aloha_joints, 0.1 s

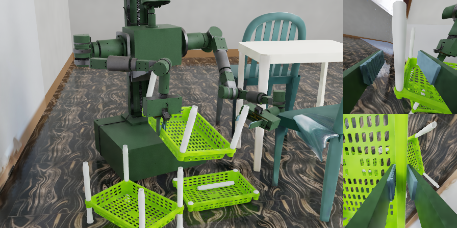R joints 3 74 -3 -65 92 93 50, 556 -230 482, -3 -6 -100, -2 -100 6, 17. L joints -136 -101 86 -53 -81 67 69, 741 54 537, 33 -94 8, -92 -30 23, 60. Camera 1907 -905 1111, -83 44 -34, 47 88 0
[-2.369, -1.761, 1.500, -0.925, -1.407, 1.165, 1.202, 0.70, 0.056, 1.291, -0.052, -1.136, 1.612, 1.626, 0.870, 0.20]

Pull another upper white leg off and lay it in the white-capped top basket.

[-2.369, -1.761, 1.500, -0.925, -1.407, 1.165, 1.202, 0.67, 0.056, 1.291, -0.052, -1.136, 1.612, 1.626, 0.870, 0.00]
